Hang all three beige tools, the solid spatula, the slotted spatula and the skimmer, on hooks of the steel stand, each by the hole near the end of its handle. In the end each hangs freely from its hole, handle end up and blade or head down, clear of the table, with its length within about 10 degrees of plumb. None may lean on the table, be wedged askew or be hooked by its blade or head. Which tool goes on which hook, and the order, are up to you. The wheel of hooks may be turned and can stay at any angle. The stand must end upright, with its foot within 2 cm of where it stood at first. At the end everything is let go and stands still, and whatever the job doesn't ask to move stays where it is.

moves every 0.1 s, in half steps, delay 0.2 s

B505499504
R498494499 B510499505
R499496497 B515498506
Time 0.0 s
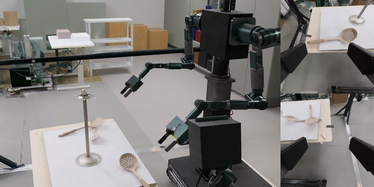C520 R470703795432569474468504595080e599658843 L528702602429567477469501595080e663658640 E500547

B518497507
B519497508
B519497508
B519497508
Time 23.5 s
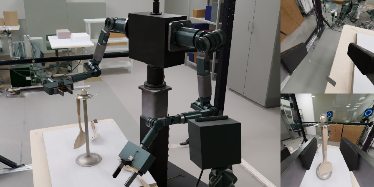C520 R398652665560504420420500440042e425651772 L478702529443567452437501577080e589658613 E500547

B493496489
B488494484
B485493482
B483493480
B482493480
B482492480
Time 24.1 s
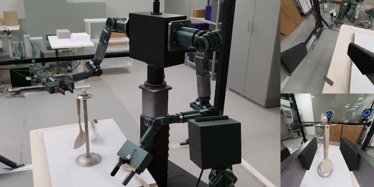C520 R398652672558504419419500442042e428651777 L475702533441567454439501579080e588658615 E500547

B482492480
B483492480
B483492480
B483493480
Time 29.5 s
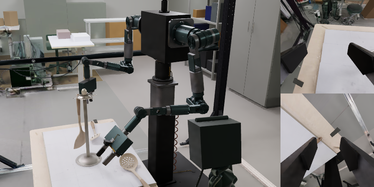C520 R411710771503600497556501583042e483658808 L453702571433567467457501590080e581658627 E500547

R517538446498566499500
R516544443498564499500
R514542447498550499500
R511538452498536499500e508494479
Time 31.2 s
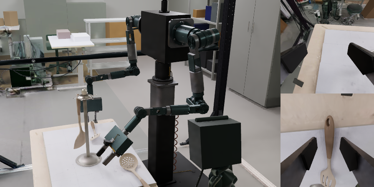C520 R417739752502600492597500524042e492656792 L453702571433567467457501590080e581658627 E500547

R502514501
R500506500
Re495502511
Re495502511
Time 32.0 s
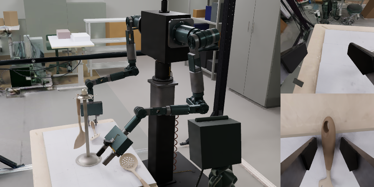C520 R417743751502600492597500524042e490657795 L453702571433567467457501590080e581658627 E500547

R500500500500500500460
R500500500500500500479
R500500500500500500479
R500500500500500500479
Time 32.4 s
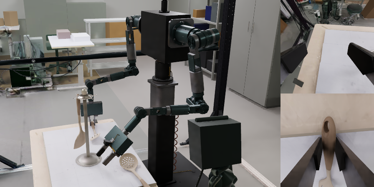C520 R416743751502600492597500524021e490657795 L453702571433567467457501590080e581658627 E500547

R500486500
R501472498
R508444488500494500490
R514420480500488500490
R526404459499468502490
R539394441499448502490e483500508
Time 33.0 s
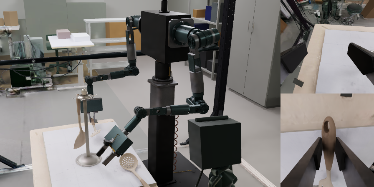C520 R417732749502600492596500529021e490657795 L453702571433567467457501590080e581658627 E500547

R547396425500438500490e471496502
R549404419499434502490
R552412414500434504490
R553418412502432505490
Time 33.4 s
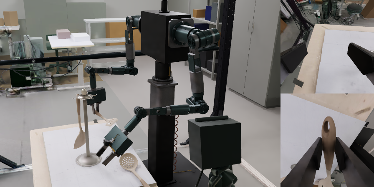C520 R428710735506600494574500568021e486656793 L453702572433567467457501590080e581658627 E500547

R541426413508434515490
R531432415511436527490
R527434411508438535490
R525438410508438539490e453472464
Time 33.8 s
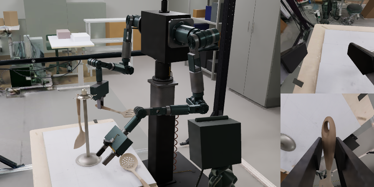C520 R438694717496600502531500595021e479652786 L453702572433567467457501590080e581658627 E500547

R522440406505440542490e453472469
R515440403498442546490
R521440399492444545490
R520440397489446546490
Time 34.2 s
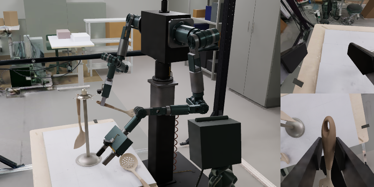C520 R443681697464593496486499599021e471647779 L453702572433567467457501590080e581658627 E500547

R523440396484448548490
R524440394478450547490
R526440397472452544490
R527440400469452543490
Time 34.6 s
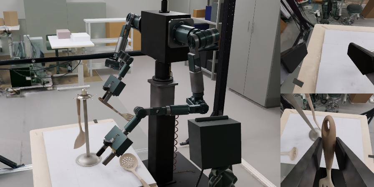C520 R447668673442573465449499586021e465643776 L453702572433567467457501590080e581658627 E500547

R523442409466458539490
R519446418466466535490
R506456441470482530490
R494464462473496525490
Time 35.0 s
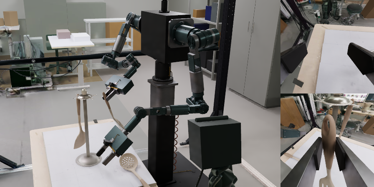C520 R452655652441540430424500565021e459641778 L453702572433567467457501590080e581658627 E500547

R491480478482500514490
R492492489490500506490
R495496497
hold
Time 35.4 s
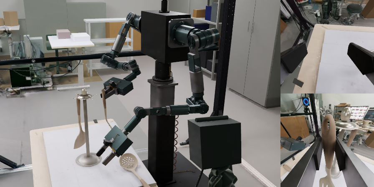C520 R450649646438522425423499564021e458640778 L453702572433567467457501590080e581658627 E500547

hold
hold
R497504501
R495510502
R488518503499500502490
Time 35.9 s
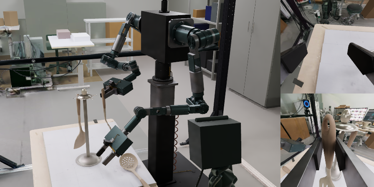C520 R450649646438521425423500563021e458641778 L453702572433567467457501590080e581658627 E500547

R480526504496500503490
R475524501496500505490
R473518496495500506490
R478510494495500506490
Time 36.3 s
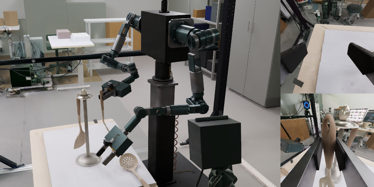C520 R446653646438518424423500563021e457641780 L453702572433567467457501590080e581658627 E500547

R483506494496500505490
R486504493e507506503
R487502494497500501490e508506502
R485502495496500503490
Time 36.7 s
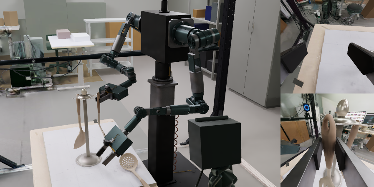C520 R442655645437513423422499563021e457641780 L453702572433567467457501590080e581658627 E500547

R487502494496500503490
R487504494
R489504495496500503490
R493502497
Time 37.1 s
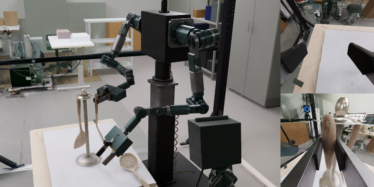C520 R440656644437511423422499563021e457641780 L453702572433567467457501590080e581658627 E500547

R496504498
hold
hold
hold
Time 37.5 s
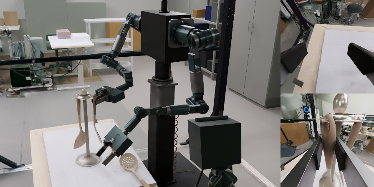C520 R438657644437509423423499563021e457641780 L453702572433567467457501590080e581658627 E500547

hold
R497500501500498500490
R497500501500494500490
R497500505500488500490
R495502511500482500490
R489502515500476500490
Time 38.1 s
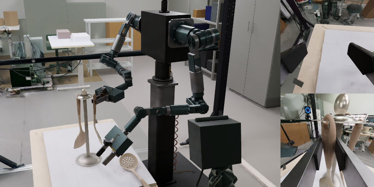C520 R438656643441509420419499559021e453640783 L453702572433567467457501590080e581658627 E500547

R486500516502472501490
R483500516501472503490
R483500516499472502490e449474551
R485502513500476500490
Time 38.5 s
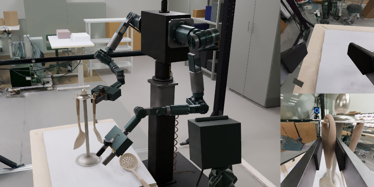C520 R437657646459509409409500541021e443636792 L453702572433567467457501590080e581658627 E500547

R486502511500480500490
R488500507502488501490
R491500505502494501490
Re501502507
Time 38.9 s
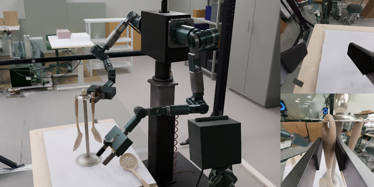C520 R434657648473509404404500527021e436632799 L453702572433567467457501590080e581658627 E500547

hold
hold
hold
hold
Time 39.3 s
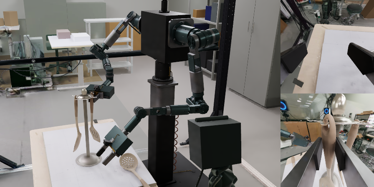C520 R434656648474509404403499526021e435631800 L453702572433567467457501590080e581658627 E500547

R500500500500500500522 L500500500500500500463
R499502502500500500522 L500500500500500500463
R500500500500500500512 L500500500500500500485
hold
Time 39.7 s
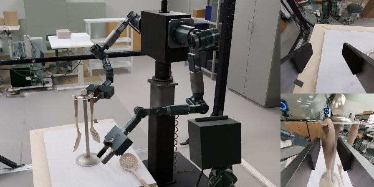C520 R434656648475509404403499525042e435631800 L453702572433567467457501590047e581658627 E500547

hold
hold
hold
R503500508 L513502502501500498500
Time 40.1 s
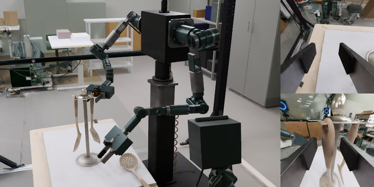C520 R434656648475509404403499525042e435631801 L453702572433567467457501590044e582658627 E500547

R504500515 L526502501503500495500
R508498530 L554510499507500486500
R512496545 L577514496509500480500
R517496563 L599522478514478476500
R520494576 L614532459518458471500
